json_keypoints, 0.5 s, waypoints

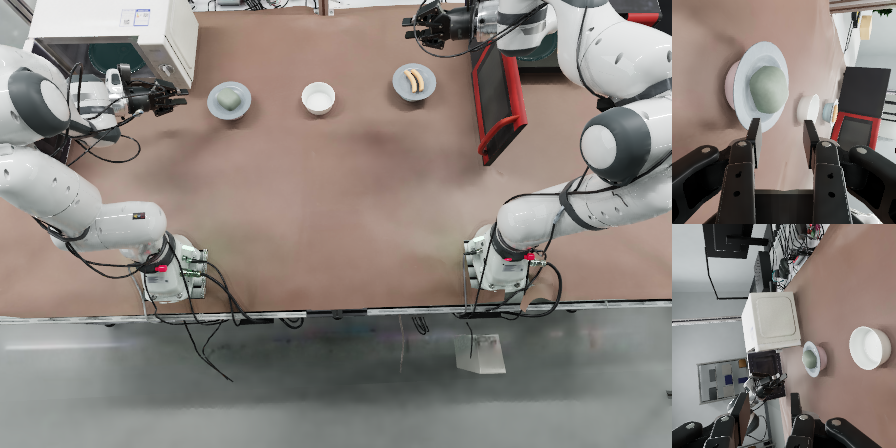R 515 -223 388, 26 90 -36, -11 -34 -93, 35. L 491 468 163, 40 -77 -49, 23 -44 87, 36. Camera -267 -14 1202, 29 0 -96, -3 -100 -1
{"right": {"points": [484.5, -331.0, 430.8, 518.5, -213.8, 413.8, 512.3, -232.7, 361.9]}, "left": {"points": [442.9, 560.4, 222.2, 497.4, 455.4, 187.4, 484.4, 480.0, 138.4]}}

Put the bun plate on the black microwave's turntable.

{"right": {"points": [484.4, -265.5, 394.5, 523.7, -148.7, 394.3, 519.5, -160.7, 340.1]}, "left": {"points": [415.8, 548.5, 149.5, 485.6, 448.7, 130.3, 473.4, 466.1, 78.1]}}
